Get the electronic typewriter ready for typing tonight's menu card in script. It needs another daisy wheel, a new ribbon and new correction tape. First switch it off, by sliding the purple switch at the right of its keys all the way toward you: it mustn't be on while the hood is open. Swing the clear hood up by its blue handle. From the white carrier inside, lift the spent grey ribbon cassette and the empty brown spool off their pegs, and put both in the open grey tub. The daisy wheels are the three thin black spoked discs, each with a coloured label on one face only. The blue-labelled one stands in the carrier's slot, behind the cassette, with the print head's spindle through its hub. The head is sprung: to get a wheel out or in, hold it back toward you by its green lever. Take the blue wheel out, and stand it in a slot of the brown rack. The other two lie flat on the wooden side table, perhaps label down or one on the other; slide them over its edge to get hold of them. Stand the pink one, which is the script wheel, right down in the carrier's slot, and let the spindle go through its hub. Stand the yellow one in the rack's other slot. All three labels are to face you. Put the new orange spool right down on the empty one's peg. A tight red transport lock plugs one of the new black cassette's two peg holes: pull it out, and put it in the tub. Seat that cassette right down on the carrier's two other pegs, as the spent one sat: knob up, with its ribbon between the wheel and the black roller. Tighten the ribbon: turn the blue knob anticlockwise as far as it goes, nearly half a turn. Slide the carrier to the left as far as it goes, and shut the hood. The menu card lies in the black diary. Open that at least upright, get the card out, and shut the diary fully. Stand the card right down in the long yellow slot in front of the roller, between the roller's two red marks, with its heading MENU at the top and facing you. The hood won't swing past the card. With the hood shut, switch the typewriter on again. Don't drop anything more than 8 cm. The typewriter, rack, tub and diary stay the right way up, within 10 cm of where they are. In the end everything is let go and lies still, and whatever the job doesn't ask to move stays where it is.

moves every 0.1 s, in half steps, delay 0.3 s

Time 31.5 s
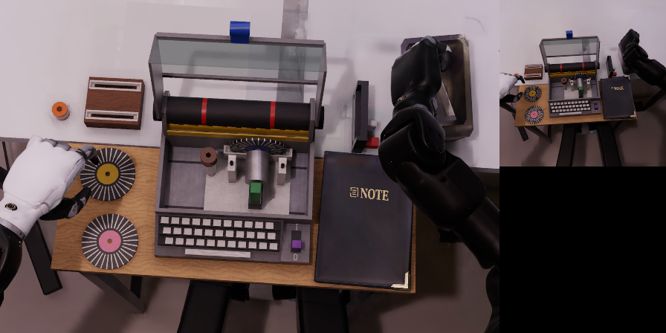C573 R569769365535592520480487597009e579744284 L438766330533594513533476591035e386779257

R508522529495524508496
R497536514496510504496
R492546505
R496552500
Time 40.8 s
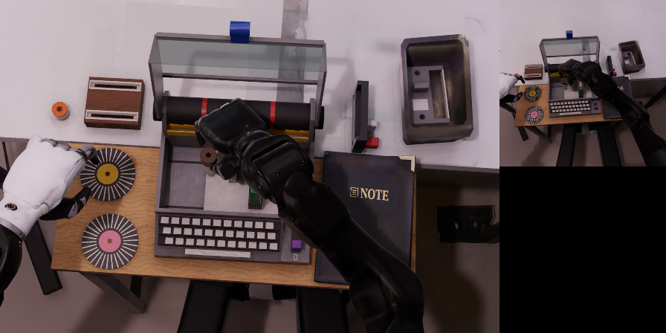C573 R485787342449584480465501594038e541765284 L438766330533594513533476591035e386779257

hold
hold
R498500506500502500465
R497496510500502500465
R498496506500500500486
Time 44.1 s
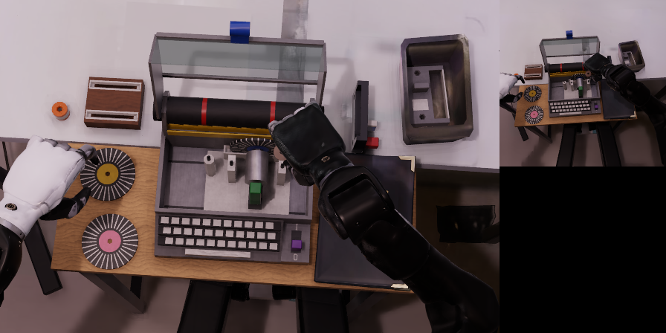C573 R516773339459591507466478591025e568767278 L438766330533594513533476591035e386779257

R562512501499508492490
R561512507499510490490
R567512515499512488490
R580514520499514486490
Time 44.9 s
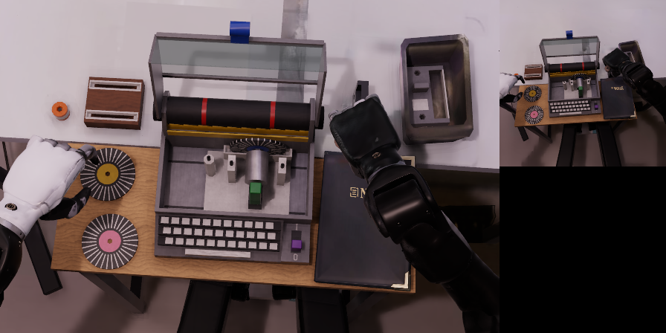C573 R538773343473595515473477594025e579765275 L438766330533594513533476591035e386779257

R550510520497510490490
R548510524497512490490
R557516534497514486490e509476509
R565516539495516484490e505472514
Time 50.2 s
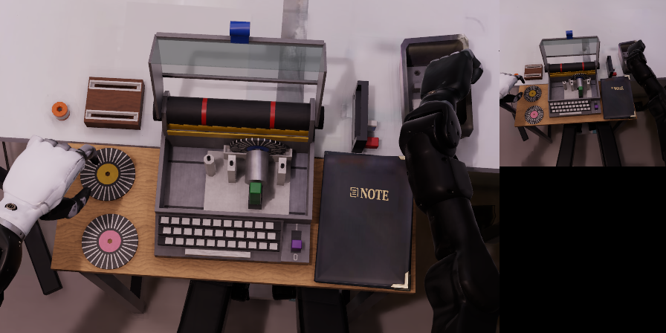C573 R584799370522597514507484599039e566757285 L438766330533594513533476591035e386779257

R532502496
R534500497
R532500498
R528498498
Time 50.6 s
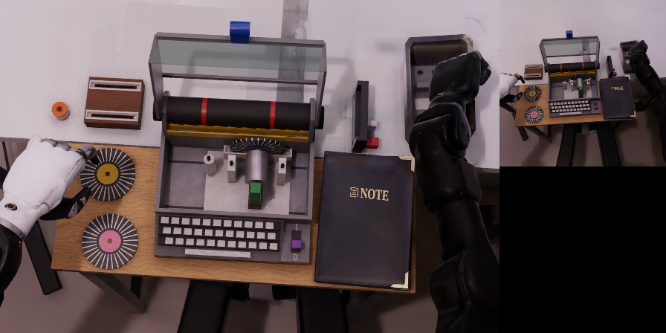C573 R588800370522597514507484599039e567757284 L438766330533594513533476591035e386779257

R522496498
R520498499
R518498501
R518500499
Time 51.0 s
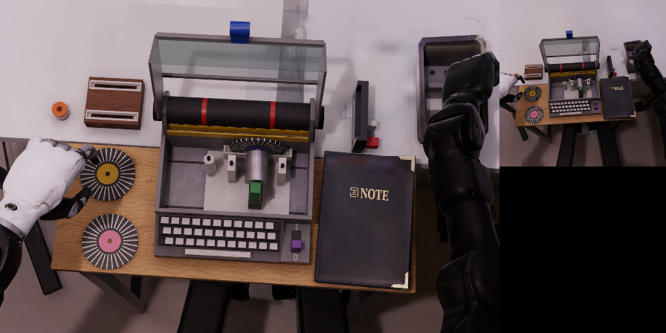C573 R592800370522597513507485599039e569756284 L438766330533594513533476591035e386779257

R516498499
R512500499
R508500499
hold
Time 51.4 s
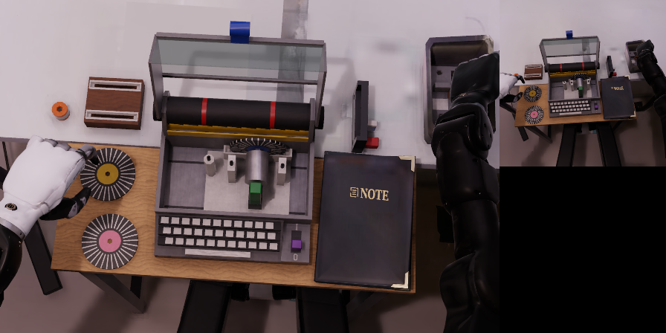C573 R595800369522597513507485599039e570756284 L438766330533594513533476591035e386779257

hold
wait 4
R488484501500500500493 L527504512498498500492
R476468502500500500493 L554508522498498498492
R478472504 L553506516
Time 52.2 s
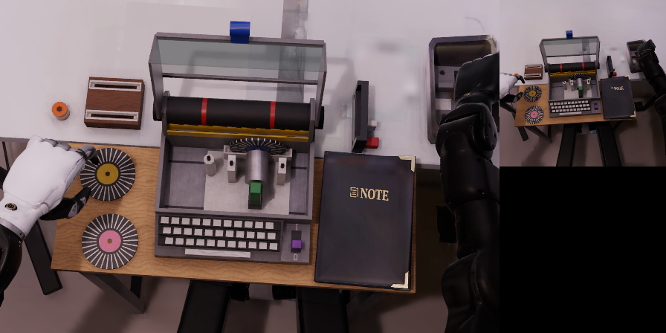C573 R596800369522597513507485599040e571755284 L438766330533594513533476591035e387779258

R482466503 L557504518500500498500
R486456501 L562506525498496500500e569514533
R488448503 L574504525e581514536
R484458497508492495500 L582504524498500496500
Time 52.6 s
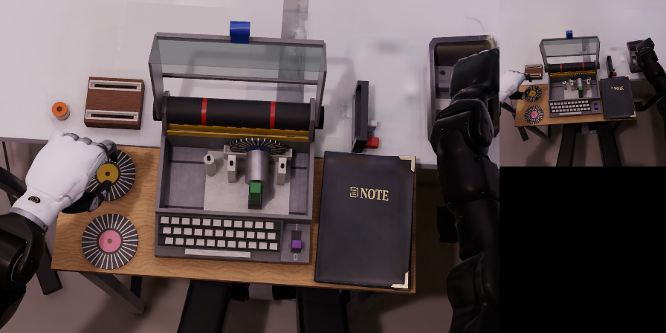C573 R593795369522597512508486599039e573755284 L445768334533594513530477592029e395781262

R477468492511484491500 L580504524
R479482484511482489500 L578504522498500498500
R476492474509482487500 L576504524498498500500e588506522
R468492470511480487500 L576504526498498500500e598508517
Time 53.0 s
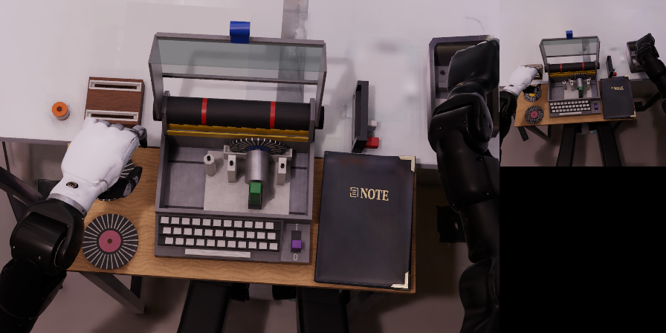C573 R589786369523596518502481598039e577755281 L459770339532594511529479593029e408783268

R462492469511480487500 L584506518496500496500
R457494465511480487500 L580506518
R453494461511478487500 L578506522498498500500
R451496462511478487500 L576508520496496500500e592494503
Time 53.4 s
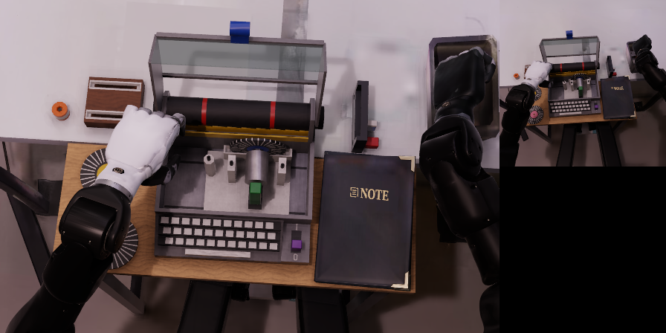C573 R582783365528591529487473596039e584759275 L473772344532594510526481595029e423783271

R449498460511478487500e511538465 L577510516e598498495
R445498456513478487500e507540465 L585518510496500498500
R443504456509480491500 L575520508496498500500
R438506454509478491500 L554524502498496500500
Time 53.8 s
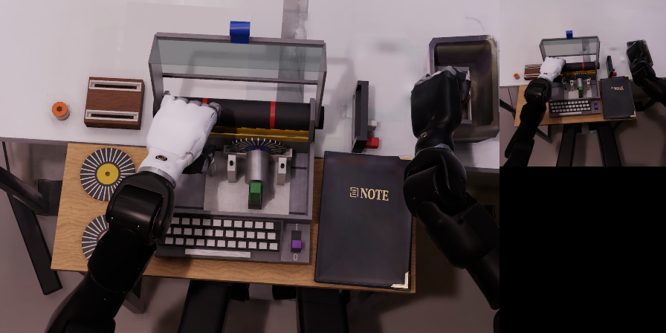C573 R573780359532585542469467589039e588763270 L486775349531595510523482596029e437782272

R438498454511478489500 L542530495498496502500e552508476
R440498454511480489500 L534536493e550512472
R438500454511480491500e494534474 L527526490
R436500455511478491500e492536475 L510512495
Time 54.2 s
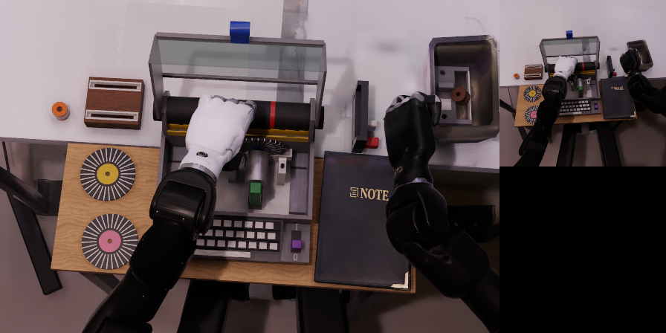C573 R562779351531578554454463581039e590769265 L496780350528595510521484596029e448782271

R430506451509478491500
R451506468506486496500
R451504468506484496500
R443496460509480489500 Le512500495
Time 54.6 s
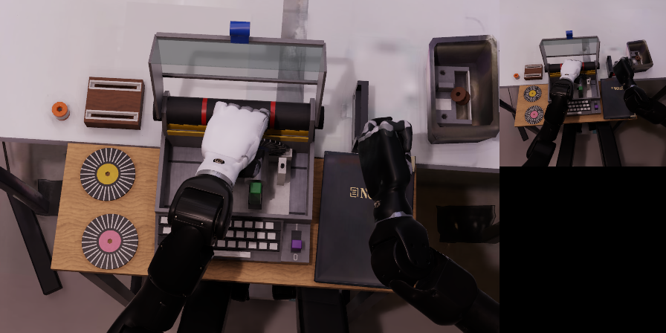C573 R551777343530570565441460570039e590773261 L500783349530595508521485597029e453783268

R434498453511476489500 Le514500495
R432498453511476491500 L504500498
R432500453511476489500 L504500498
R432500455511478489500
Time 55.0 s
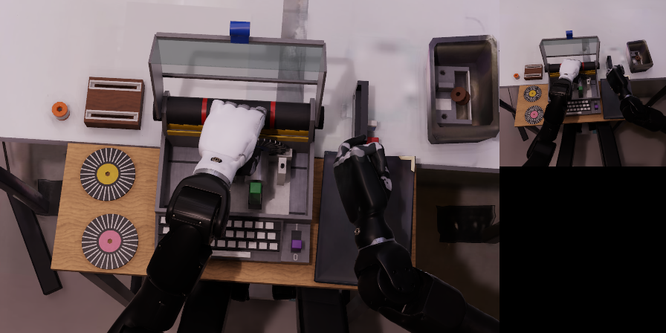C573 R542776336527564572430461560039e589776259 L499783349529595509520485597029e453783268

R432502455511476489500
R430502455511474489500
R437500459511478491500e485520491
R435500463511478489500e481520493
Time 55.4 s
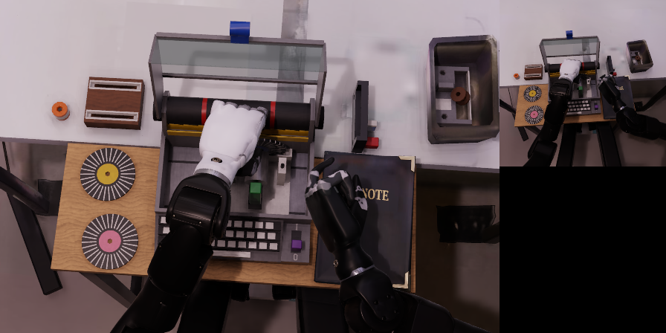C573 R530776328521555581419463545039e588778257 L499783349529595509521485597029e454783267

R429504461513474487500
R441504468509478491500
R442508474511478489500
R432508475517474483500
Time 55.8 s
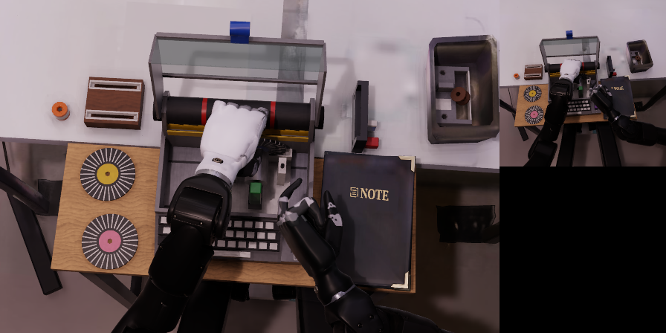C573 R518776321512545589410468528038e586780256 L499783349529595509521485597029e454783267

R450508482509480489500
R456510495509480487500
R452514502515476483500
R464512503511484487500
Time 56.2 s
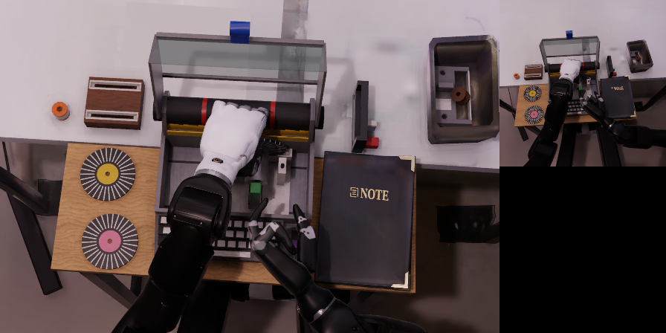C573 R507778317502538593404475512038e583781258 L499783349529595509521485597029e454783267

R479506516508492495500
R484504523506492498500e490482527
R486506525504494498500e490480529
R490500523
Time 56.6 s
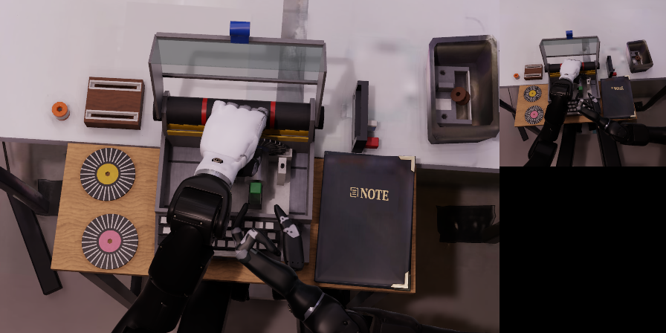C573 R502781318495531595401483500038e582779261 L499783349529595509521485597029e454783267

R491498519
R493500513
R493498511
R493498511
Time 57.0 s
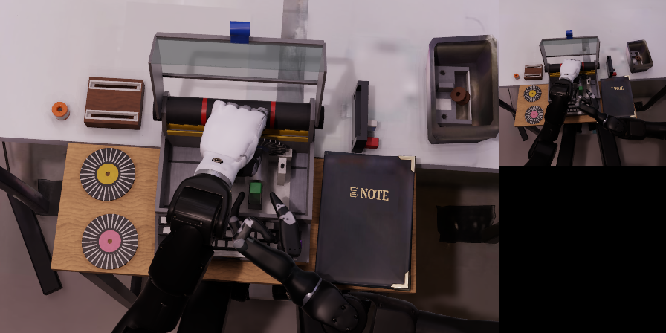C573 R501783323494530595401485498038e581777264 L499783349529595509521485597029e454783267

R493498513
R493496511
R492494505
R492494499
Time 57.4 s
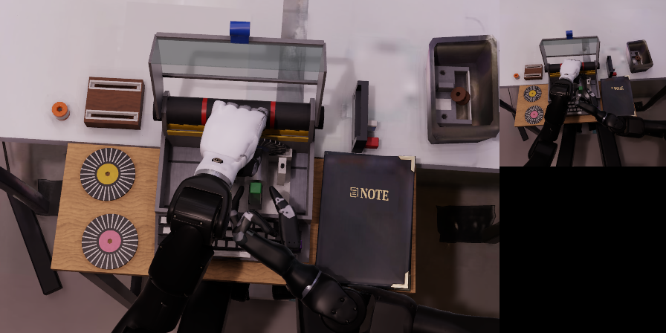C573 R501783326494530595401486498038e580776265 L499783349529595509521485597029e454783267

R492496497
R492496497
R494496496
R496496498
R496498498
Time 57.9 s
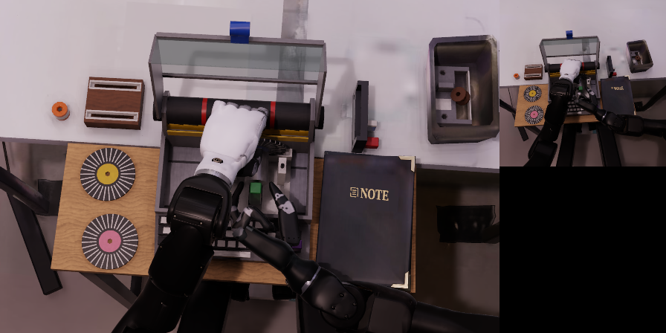C573 R500783327494530595401485498038e579776266 L499783349529595509521485597028e454783267

hold
hold
hold
hold
R502502498500500500464
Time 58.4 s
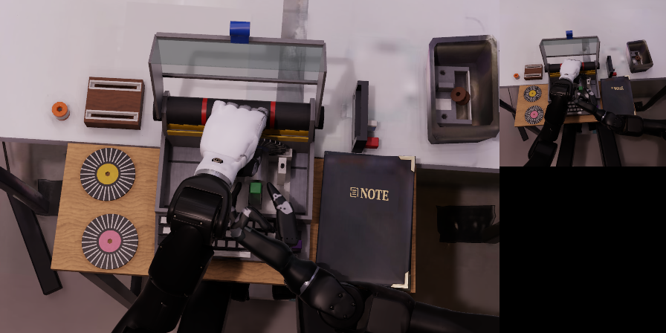C573 R500783327493530595401485498038e579776266 L499783349529595509521485597028e454783267

R502506496500500500464
R502506498500500500487
R502504498500500500487
R500504498500500500487
hold
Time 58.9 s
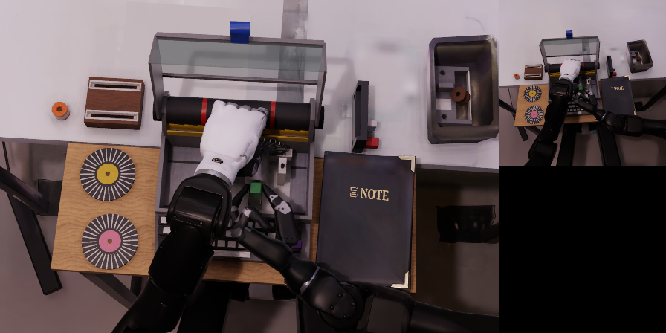C573 R500783327493529595401485497018e579777266 L499783349529595509521485597028e454783267

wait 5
R503502490 L500506500
R505502482 L500512500
R503506484 L502512500
R503504484 L502512498
R503504484 L502510498
R503504482 L502512500
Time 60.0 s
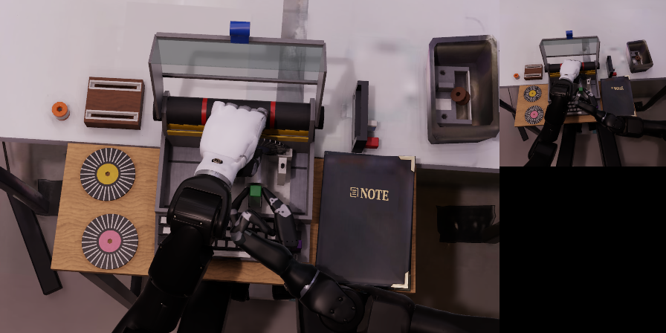C573 R500783325493529596401484497018e579777265 L499784349529595509521485597028e454784267

R503504488 L502510500
R504504494 L502510498
R504504496 L502514498
R504504496 L502512500
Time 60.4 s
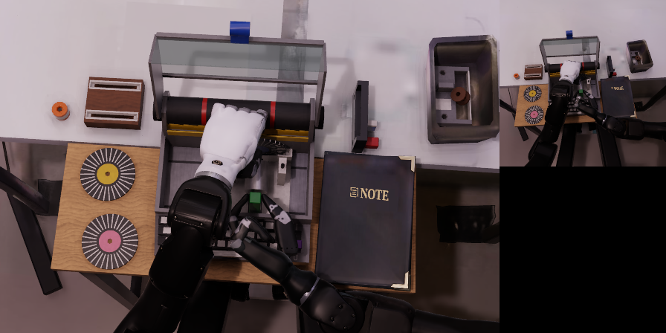C573 R500783323493528596401484497018e580778264 L499786349529595509520485597028e454785266

R504504496 L502508500
R502502496e502492506
R502504496e502492506
R500504496
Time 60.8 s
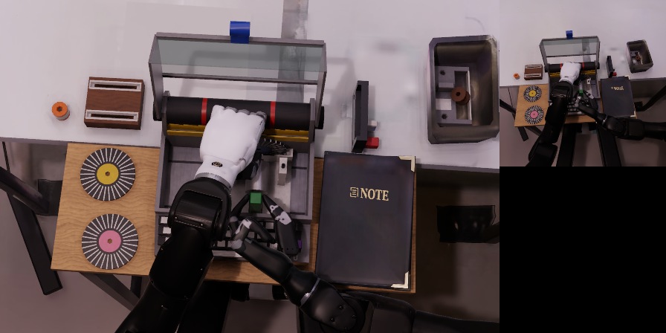C573 R500783323493528596401484497018e580778264 L499788349529595509520485597028e454785265

R500504496
R500502496
R500504496
R498504496
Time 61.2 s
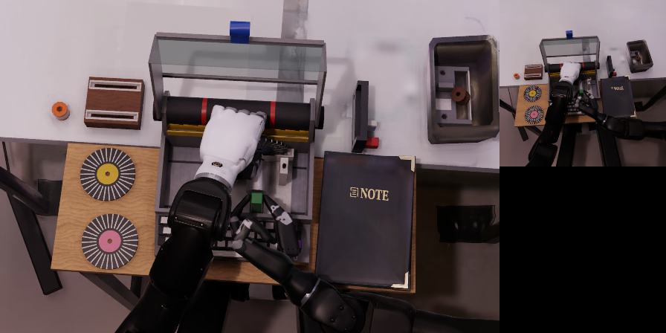C573 R501783322494528596401485498018e580777264 L499788349529595509520485597028e454785265

R500504496
R500504496
R500502496
R500502496
R498504496
R498502496 L502500504500500500474
R498502496 L505500508500500500474
R498502496 L504500506
R498502496 L504502506
R498504496 L504504506
R498502496 L504506506
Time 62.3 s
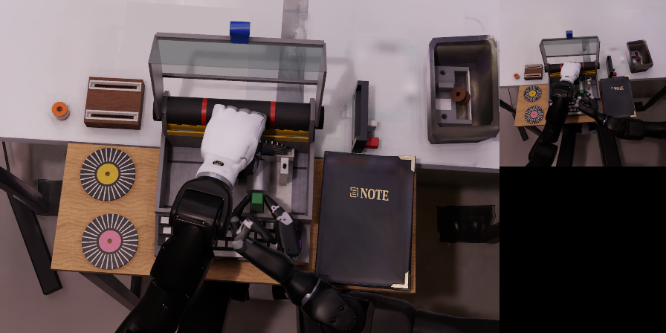C573 R501783322494528596401485498018e580777265 L499789350528595509520485597004e454785266

R498502498 L504504504
L504502502
R498502498 L502504502
R498502498 L500504502
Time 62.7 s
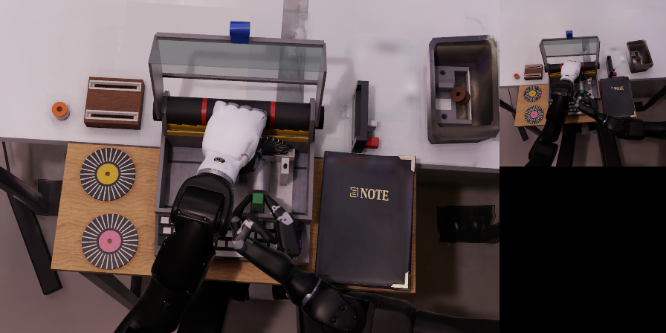C573 R501783322494528596401485498018e581777264 L500789351529595510520484597004e455784266

R496502498 L500504502
R496502498 L500504500
L502504500
L500504502
L500504502
L500504500
L500504502
L500504502
L500504502
L500500500
L498496500
L496488500
L496478502
L498470502
L500464502
L498462504
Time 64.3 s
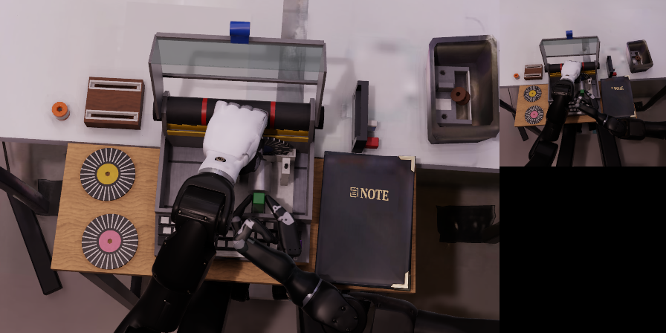C573 R501783322494528596401485498018e581777264 L500788351528596508521486597003e455783267

L498460504
L498448504
L498436504
L494432502
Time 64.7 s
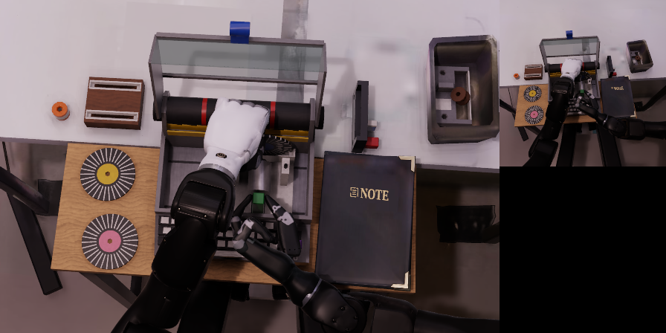C573 R501783322494528596401485498018e581777265 L501783351528596507522486597003e455781269

L490432503
L465446493508500495500
L442458480512500493500
L451482486506498496500
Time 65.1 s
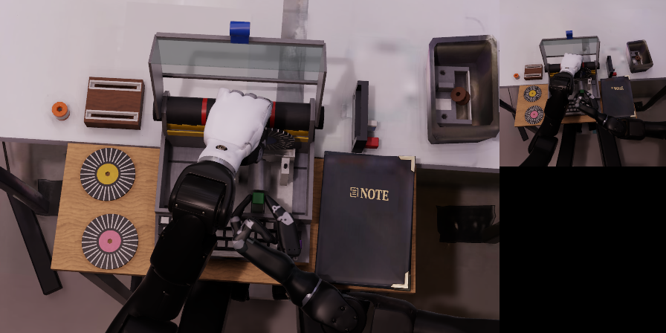C573 R501783322494528596401485498018e581777265 L501773350529596507523486596003e455778271

L445492492502500498500
L437484491504504498500
L425478496506500498500
L420486498502498500500
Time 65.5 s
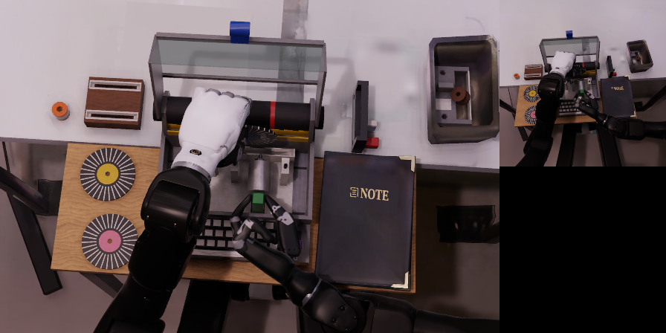C573 R501783322494528596401485498018e581777265 L493767347532594511523481595003e450780272

L420490500502500500500
L414490502502502502500
L412498505
L410502507
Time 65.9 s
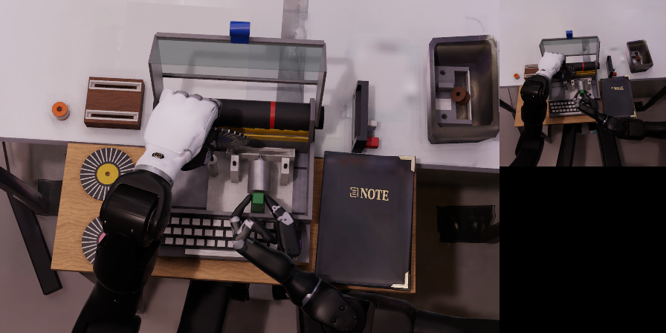C573 R501783322494528596401485498018e581777265 L480763346534593513525477594003e441781273

L412506507496500502500e412494503
L440504504e426490504
L435506515498494506500
L435510517498498504500
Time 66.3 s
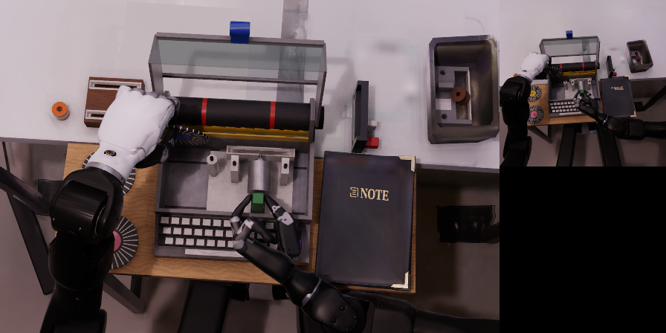C573 R501783322494528596401485498018e581777265 L465763347535593512528478593003e429781274

L425514520496500504500e426482500
L443508514e436482499
L446510528496494504500
L453516542
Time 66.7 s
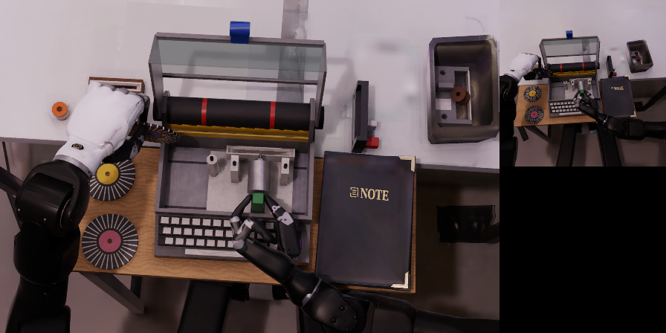C573 R501783322494528596401485498018e581777265 L454765350533594510528480594003e418779274

L448520550496498502500
L456520557
L471520562498496502500e488462523
L481522564498496500500e496458526
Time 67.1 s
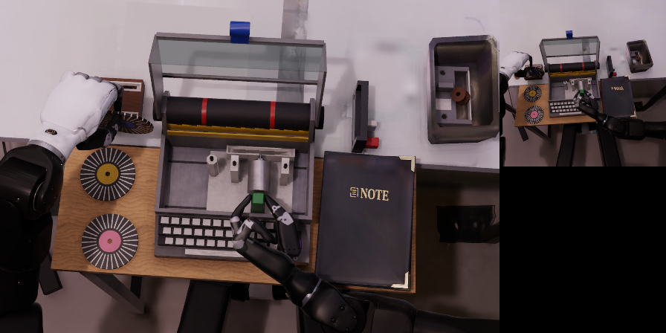C573 R501783322494528596401485498018e581777265 L445770357530595508527483595003e410776275

L487512541
L493510539498496502500
L495514546
L495514544500496500500
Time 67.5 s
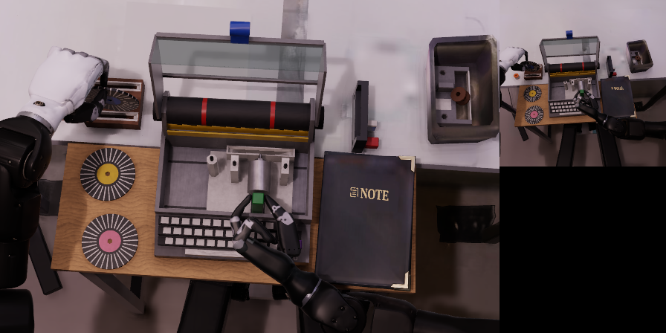C573 R501783322494528596401485498018e581777265 L440775368530595508524485596003e409770279

L501510536
L502504524
L503502520e499472514
L501504518500498502500e497474512
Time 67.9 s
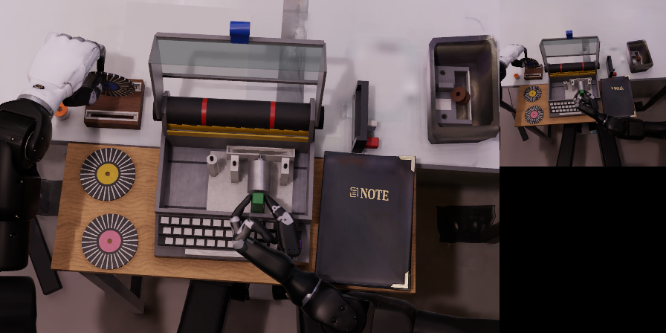C573 R501783322494528596401485498018e581777265 L438779376530595509522484596003e411765283

L495506516
L491502517
L495498516
L499500514500498500500
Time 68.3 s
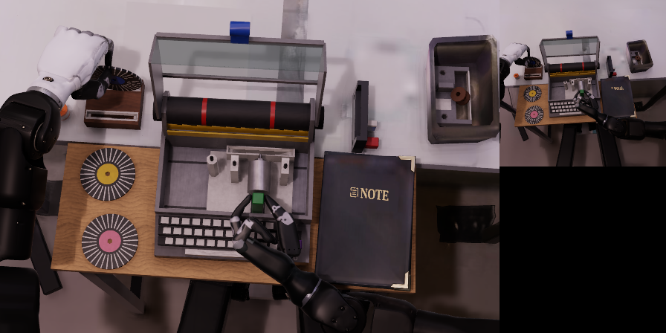C573 R501783322494528596401485498018e581777265 L440782380529595508522485596003e412761285

L501500514
L503500510
L502496506
L502492502
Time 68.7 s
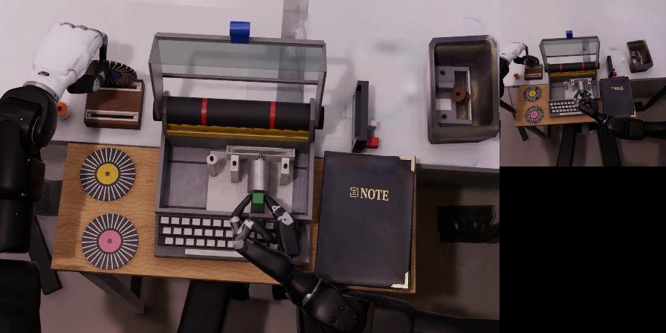C573 R501783322494528596401484498018e581777265 L438783382530595509520485597003e413758286

L502492502
L500494502
hold
hold
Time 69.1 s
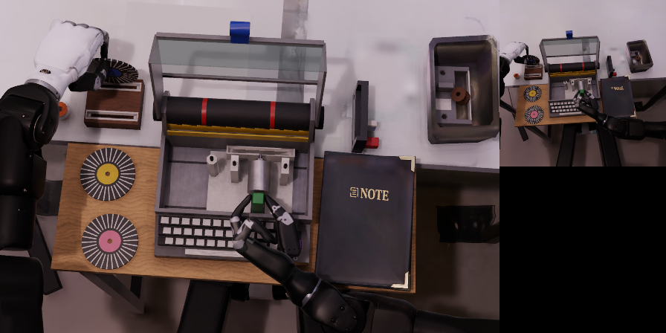C573 R501783322494528596401484498018e581777265 L439783383530595509520485597003e414757287

hold
hold
hold
L500506496498494500500
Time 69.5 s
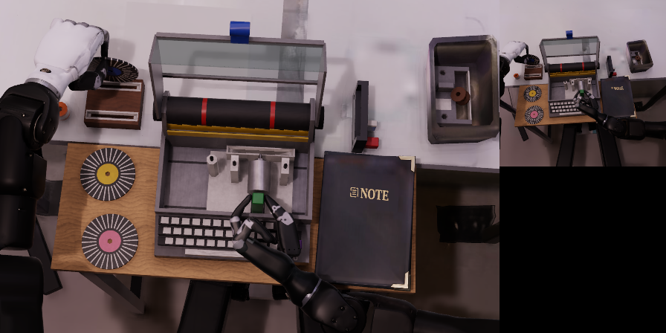C573 R501783322494528596401484498018e581777265 L439782383530595509520485597003e414757287

L497512492498488500500
L501524492498492498500
L502536494
L500524498
L500518498
L500518500
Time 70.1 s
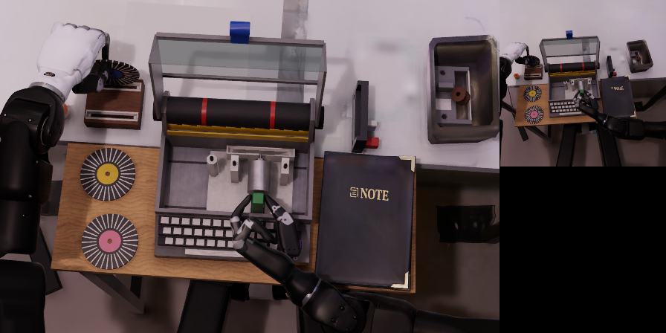C573 R501783322494528596401484498018e581777265 L439785382529595509516486598003e415759286

L502520498
L502520498
L502518500
L500518498
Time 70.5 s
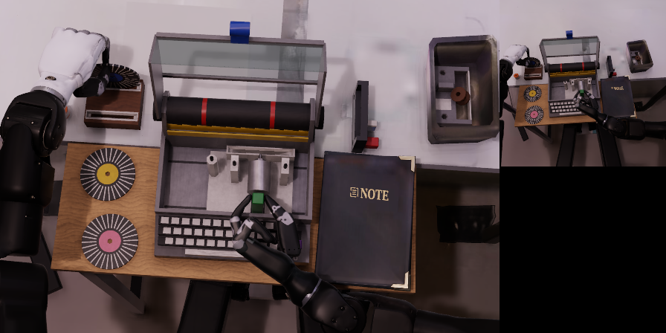C573 R501783322494528596401484498018e581777265 L438788382529595509515486598003e415760286

L502512498
L502508500
L502504500
L502504498
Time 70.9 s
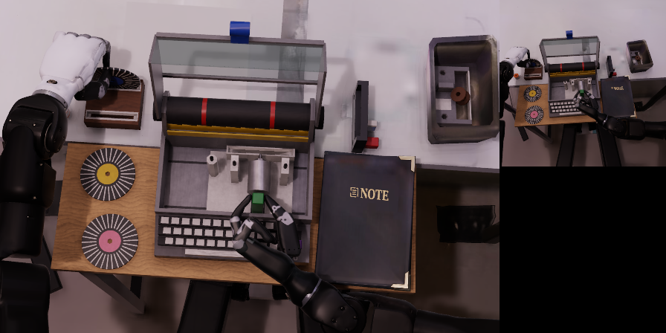C573 R501783322494528596401484498018e581777265 L438791382529595509515486598003e416761286

L502504498
L502504498
L502504498
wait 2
L500502500500500500516
L500502500500500500516
L502502500500500500508
hold
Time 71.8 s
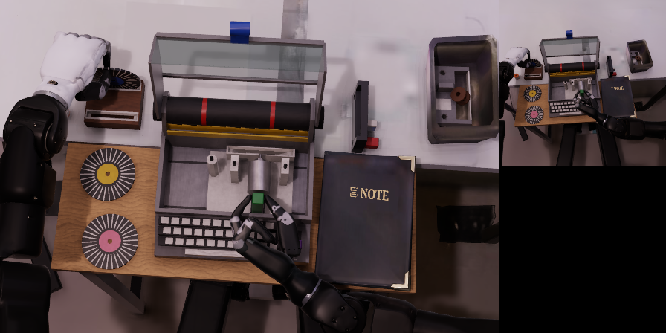C573 R501783322494528596401484498018e581777265 L438791382529595509515486598004e416761286

hold
hold
L496480502
L494462502
